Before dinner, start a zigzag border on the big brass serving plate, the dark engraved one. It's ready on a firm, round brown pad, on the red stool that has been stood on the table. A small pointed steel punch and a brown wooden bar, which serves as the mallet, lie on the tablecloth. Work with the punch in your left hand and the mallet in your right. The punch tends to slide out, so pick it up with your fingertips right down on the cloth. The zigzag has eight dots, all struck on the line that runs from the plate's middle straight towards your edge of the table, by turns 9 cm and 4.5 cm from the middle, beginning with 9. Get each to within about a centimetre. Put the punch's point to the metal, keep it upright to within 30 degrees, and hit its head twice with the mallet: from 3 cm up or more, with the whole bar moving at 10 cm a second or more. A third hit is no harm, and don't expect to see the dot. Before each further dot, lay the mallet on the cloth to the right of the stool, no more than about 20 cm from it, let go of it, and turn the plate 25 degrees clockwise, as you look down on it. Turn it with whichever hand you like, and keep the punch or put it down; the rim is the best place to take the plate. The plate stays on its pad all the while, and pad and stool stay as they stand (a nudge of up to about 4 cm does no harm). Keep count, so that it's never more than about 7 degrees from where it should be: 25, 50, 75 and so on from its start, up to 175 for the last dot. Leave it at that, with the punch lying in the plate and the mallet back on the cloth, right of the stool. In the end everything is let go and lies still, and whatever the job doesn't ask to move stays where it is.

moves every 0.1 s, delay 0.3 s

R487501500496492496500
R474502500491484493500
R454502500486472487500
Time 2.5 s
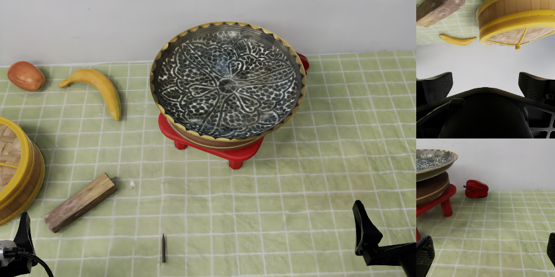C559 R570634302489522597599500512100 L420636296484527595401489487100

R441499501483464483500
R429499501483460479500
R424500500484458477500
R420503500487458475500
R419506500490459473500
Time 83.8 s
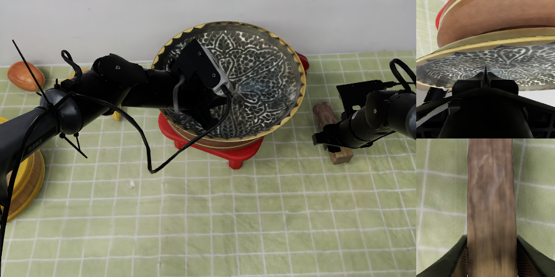C559 R568673349495595530598500517036 L511633351574557535457501591005

R498473487498508507500 L501497499
R488449484495517519500 L500498499
R479432483493524531500 L500498500
R470423484492526540493
R464420484492523544493
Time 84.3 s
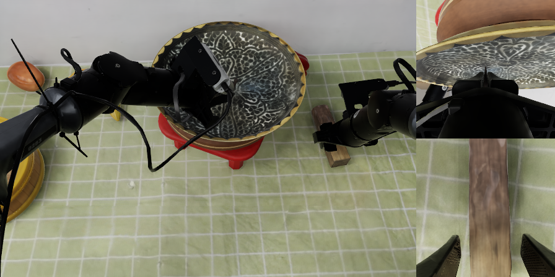C559 R568666349491595531599505512053 L511632351575557535457501590005

R457428488491518544491
R451435492491515543495
R454454496491510534495
R461469498492506526500
R476485498495502515500
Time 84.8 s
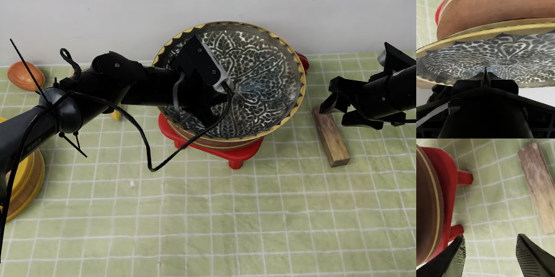C559 R556637345455584531584551481044 L511632351575557535457501590005

R487495498497500508500
R492501497497499504500
R495502497497499503500
R495503497497499502500
R495503497497499502500
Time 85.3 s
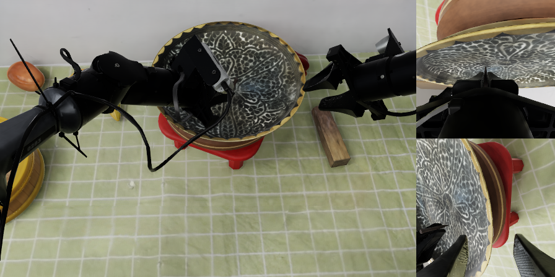C559 R546626346438572531566569471040 L511632351575557535457501590005

R496503498
R498503499
R499502499
hold
hold
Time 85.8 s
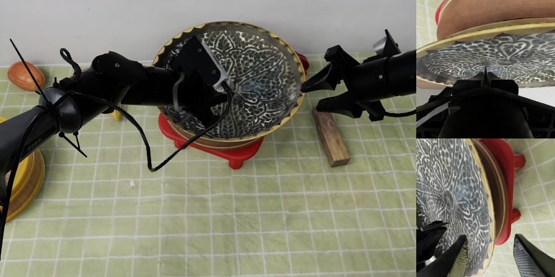C559 R545626345437572530565569470040 L512632351575557535457501590005

hold
R491511504500500500495
R482522509500500500495
R480526511
R484524511
R492515508502501499464
R498508505502501499464
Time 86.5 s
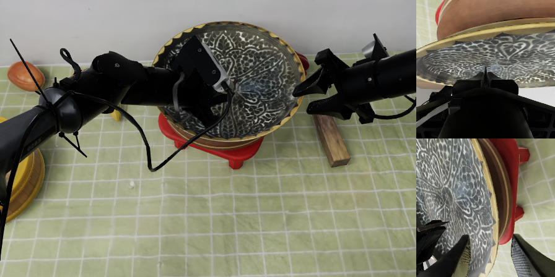C559 R540631346436572527565570469036 L512632351575557535457501590005

R501504503502501499478
R501502502502501499493
R498500495502507499494
R496500489502514499494
R492499483502520499494
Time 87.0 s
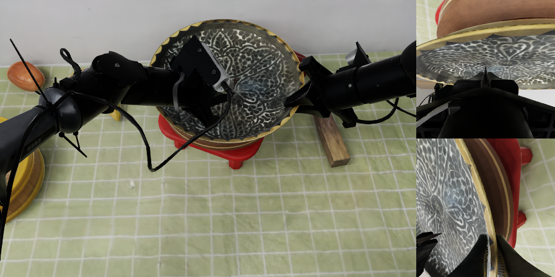C559 R537635347436572527565569468006 L512632351575557535457501590005

R489499481501522499494
R487499481501522499494
R486498481502521499494
R488499484502517499494
R490498487502513499494
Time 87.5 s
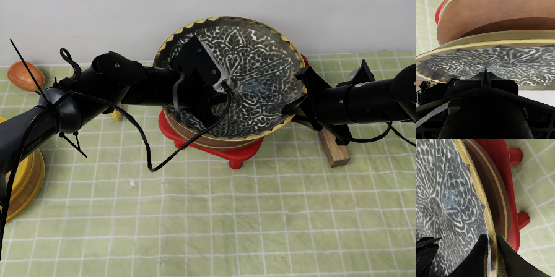C559 R535635342446572544554569452006 L512632351575557535457501590005

R494498491501506498494
R496498494
R498499496502498498534
R498499496502498498534
R505489488502498498526
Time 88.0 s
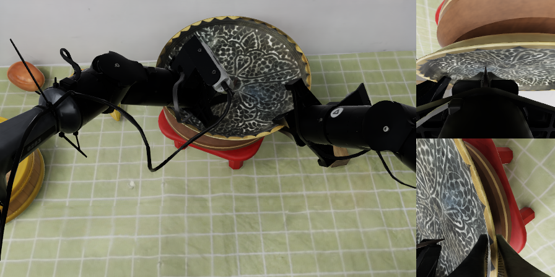C559 R532635338456572553544569442006 L512632351575557535457501590005

R514478482501499499507
R532483482506493488500
R547495485510487477500
R557520498512478464511
R560539509511473457511
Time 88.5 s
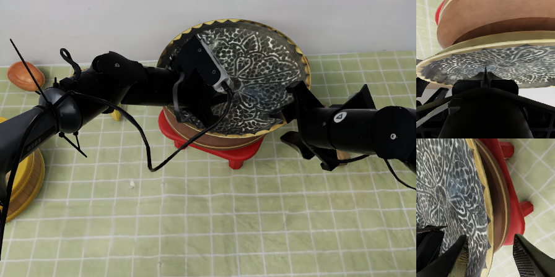C559 R533631334455572553547569445039 L512632351575557535457501590005

R557555521508469455513
R554565531505468455508
R550563533504467458506
R546558531504467460500
R537543525504473469500
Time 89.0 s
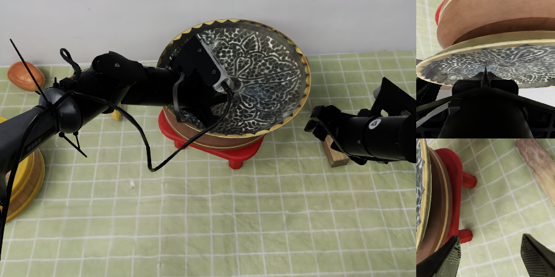C559 R555645337476583551590538480057 L512632351575557535457501590005

R529532521503480478500
R519517514503489488500
R512507509503495494500
R507500507503498497500
R505499505
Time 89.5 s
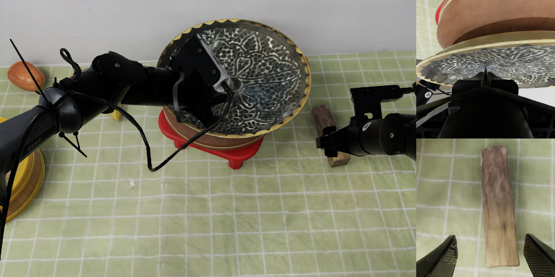C559 R567664345491588547599502515059 L512631351575557535457501590005

R505499504
R505499504
R504499504
R503499503
R502500502
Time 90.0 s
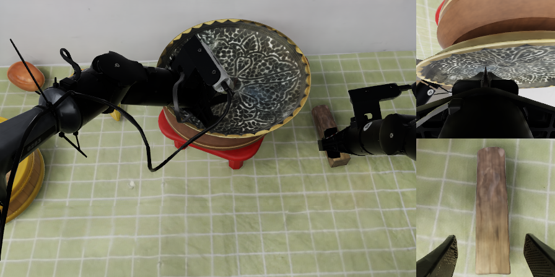C559 R568664346492587548598500518059 L512631351575557535457501590005

R501499502
hold
hold
hold
hold
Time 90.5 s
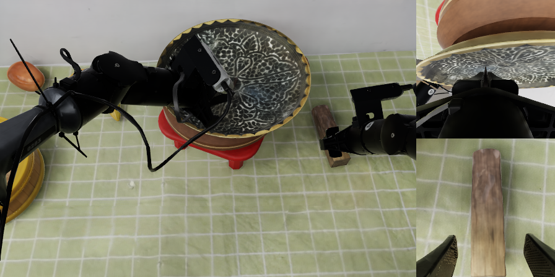C559 R569664347492587549599499517059 L512631351575557535457501590005

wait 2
R498514503496501500500 L504504501
R497528507492501500500 L507509502
R497532506492501500495 L508511503
R497528504493501500495 L508514503
R497518501495500500493 L505515503
R497511502497500500495 L502515504
R496505501498500500460 L500514503
R496502500499500501460 L500514502
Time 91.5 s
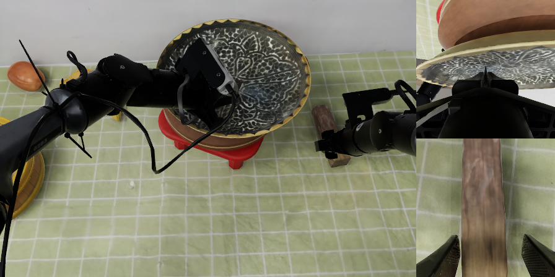C559 R569673349494591541599499516054 L514633351576556534459501591005

R497501499499500501463 L499513501
R496501498499500501463 L499513501
R495484498500500501463 L499512501
R495467498501500501490 L499512501
R494440497505501503490 L499512501
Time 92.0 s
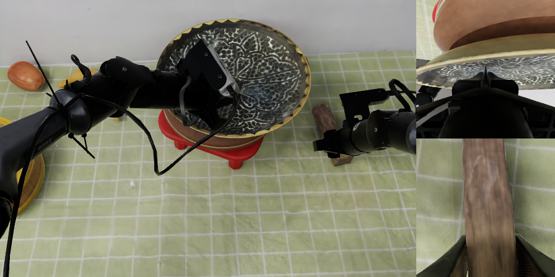C559 R569675350494591540599499516037 L514634351576555535458500591005

R493419500510502504490 L499510500
R488409499513501506490 L499508500
R484407497514501508490 L499508499
R472411493511496508490 L499507499
R462415491508490507490 L499507499
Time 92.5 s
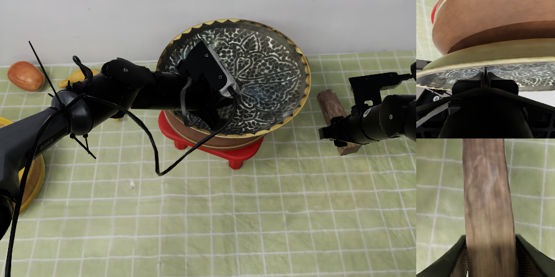C559 R568655350492588546599501515037 L514634352576555535458501591005

R446427487502478501490 L499507499
R434437484499469495490 L499506499
R428453480496463491490 L499506499
R429465479495462489490 L499505499
R445480483495470490490 L499505499
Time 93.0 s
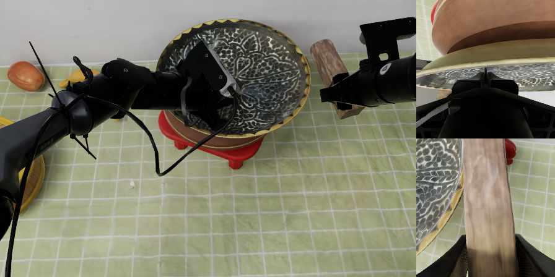C559 R552623348479584551594504533037 L514634352576555535457501590005

R459487487497478493490 L499505499
R478492491498488496490 L499505499
R491495495500494498490 L499505499
R497496497 L499505499
R499497498 L499505499
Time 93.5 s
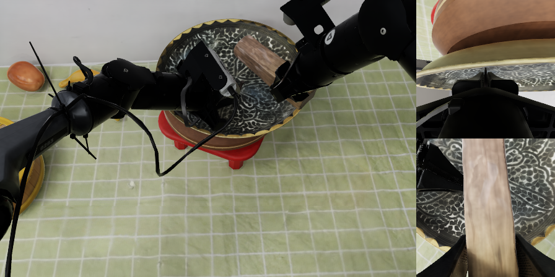C559 R531614342470588537575498566037 L514635352576555535457501590005

R499496499 L499505499
R500496499 L499505499
R499497499 L499505499
R500498499 L499505499
R499498499 L499505499
R500498499 L499505499
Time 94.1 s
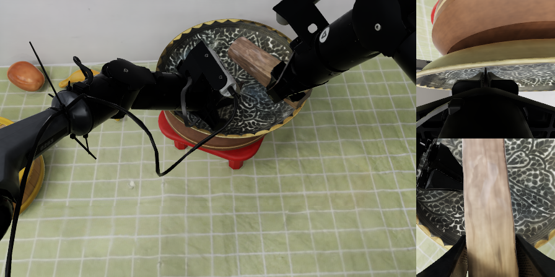C559 R530613342471589536573497568037 L514635352576555535457501590005

R500498499 L499505499
L499505499
L499505499
R501533502490500497490 L499505499
R503568504481500493490 L499505499
R503529502492500497490 L499505499
R504477498506501503490 L499505499
R503459497511501505490 L499505499
R503469499508501504490 L499505499
R502525501493501498490 L499505499
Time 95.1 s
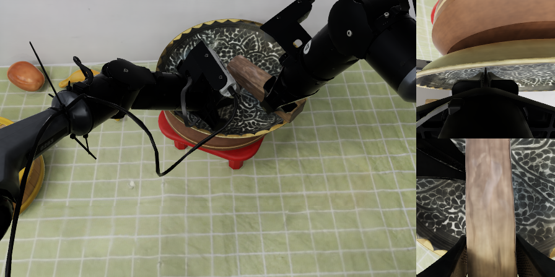C559 R529623342474593527572500570037 L514635352576555535457501590005

R501572502480501493490 L499505499
R502532501491501497490 L499505499
R503475498506501503490 L499505499
R503456498512501506490 L499505499
R503467499509501505490 L499505499
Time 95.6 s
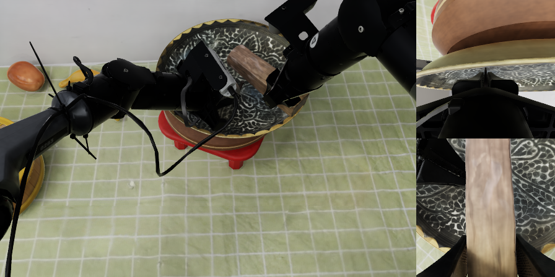C559 R529622342474592528572499570037 L514635352576555535457501590005

R502489500503501502490 L499505499
R502500501 L499505499
R502501501 L499505499
R501501501 L499505499
R501501501 L499505499
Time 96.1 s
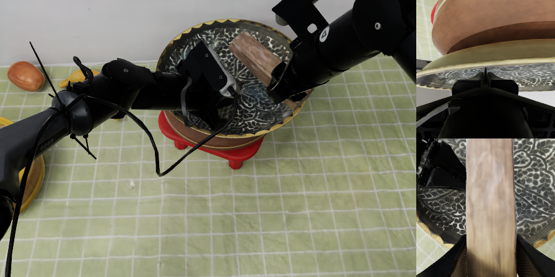C559 R530613341471589535572496570037 L514635352576555535457501590005

L499505499
L499505499
L499505499
L499505499
L499505499
R515505504502509501490 L499505499
R529510507504517502490 L499505499
R551517511503529507490 L499493499
R566521515501537510490 L499482499
R571531515497537511490 L499481492
R567540512494534511490 L499481486
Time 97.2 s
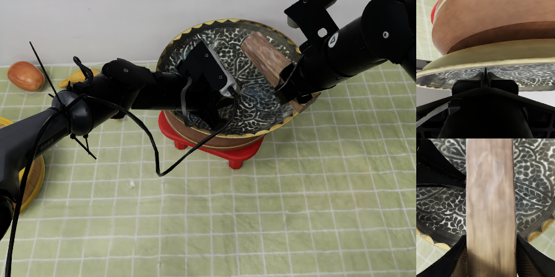C559 R535616342473588539579498561037 L514635352576555535457501590005

R552554508490523506490 L501481476
R540565506488514502490 L502481470
R527574505487505497490 L502481474502501497496
R519576503487500493490 L503483480502501497496
R513570503490498492490 L503483489502501497496
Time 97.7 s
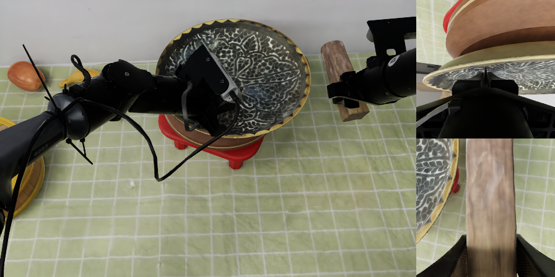C559 R562631347483589543598510519037 L514634347574559534457502590005

R510564502493497491490 L503483493502501497496
R508556501495497492490 L502484496502501497496
R505550501497497493490 L502484497502501497496
R502541500498497495490 L502484497502501497496
R500535500498497496490 L502484497502501497496
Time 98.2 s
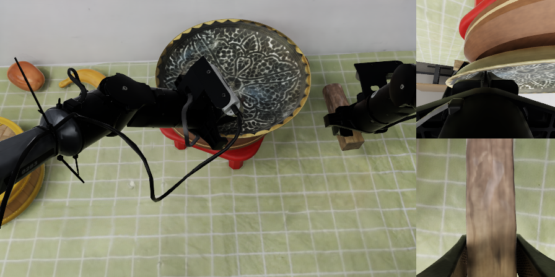C559 R570661349491595529599505514037 L514634342573559534457502590005

R499527499499498497490 L502485497502501498496
R499521499499498498490 L502486499
R498514498499498498518 L502489500
R498509498499498499518 L501493501
R496490493498502502516 L501495502
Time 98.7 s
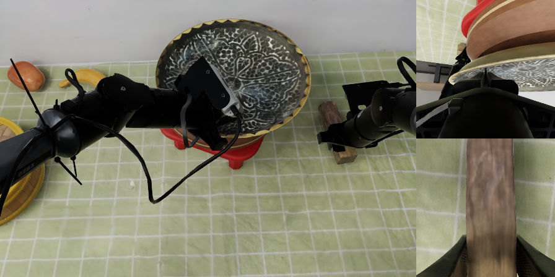C559 R571673349495596528599501515037 L514632341574558534457502590005

R493473488497505506500 L501497502
R484448484496514518500
R476430484495523530500
R470420485494525539492
R466417485494523543492
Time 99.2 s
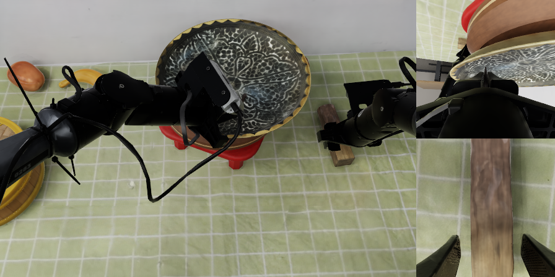C559 R569667348491595530599507509053 L514630341575557535458501591005

R458425488493518542491
R451434492492514541495
R454454496492509533495
R460469498492505525500
R475484498495501514500
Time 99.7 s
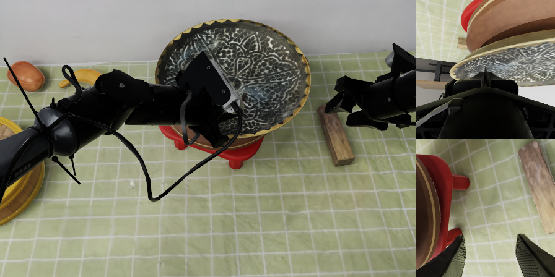C559 R558637345456584533582552478043 L514630341575557535458501591005

R485493497496498507500
R490500495497497503500
R492502495497497502500
R493503495497497501500
R493503495497497501500
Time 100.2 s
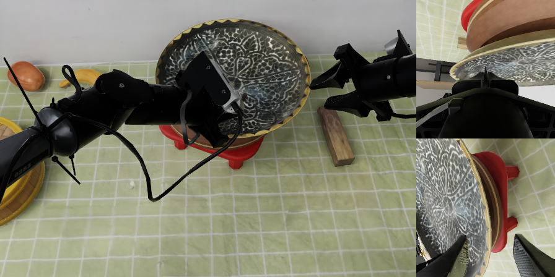C559 R549626347440572535564570467040 L514630341575557535458501591005

R495503496497497501500
R497502497
R499501499
hold
hold
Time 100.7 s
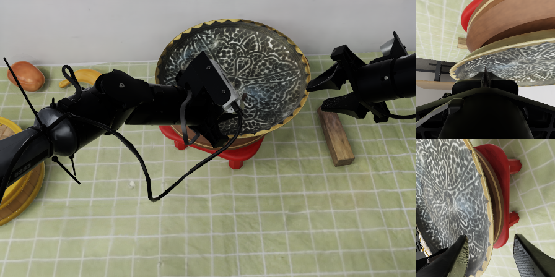C559 R547627345438572532564570467040 L514630341575557535458501591005

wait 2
R491511505
R481522510
R479525512501501500494
R483524512501502500494
R492516508501502499462
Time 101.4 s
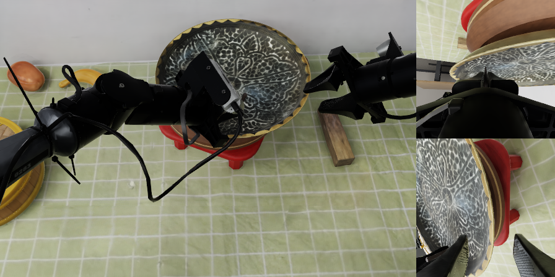C559 R545628345437572530564570468040 L514630341575557535458501591005

R498509504501501499465
R501505502501501499480
R501502501501501500493
R497501494501508500493
R493501487501515500493
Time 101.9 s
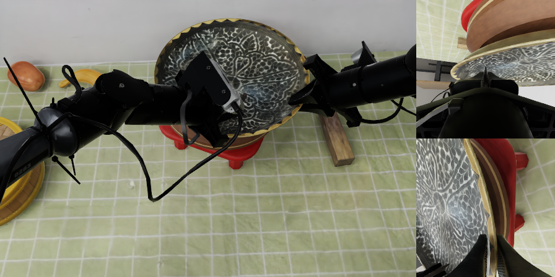C559 R539635348437572529564569467007 L514630341575557535458501591005

R488501482501521500493
R484501478501522499493
R481501476501522499493
R481500476501521499493
R483500480501516499493
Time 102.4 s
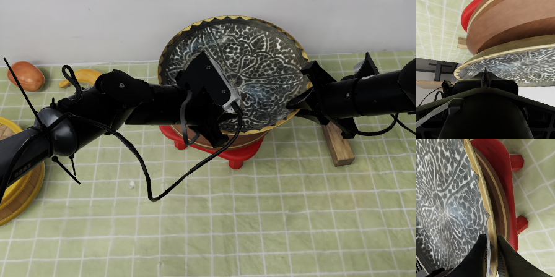C559 R537635344445572543556570455007 L514630341575557535458501591005

R487500484501512499493
R492500489501506499493
R496501492
R498501494501499498533
R498501494501498498533
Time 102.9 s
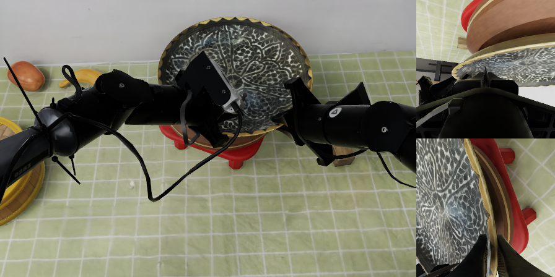C559 R532635338457572554543569442007 L514630341575557535458501591005

R505491486500498498525
R514479480501499498506
R532484479505492487505
R548495482510486476500
R559521496511477464510
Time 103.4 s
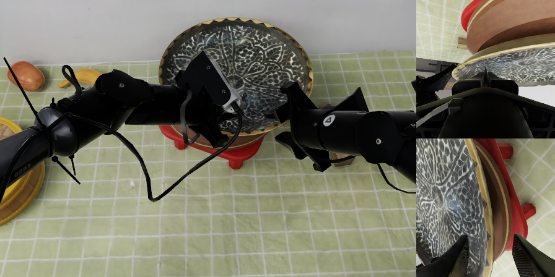C559 R531632334457572554544569443039 L514630341575557535458501591005

R561540508511471457508
R558555521507467454511
R555564531504466454507
R550563535503466458506
R547558534503466461500
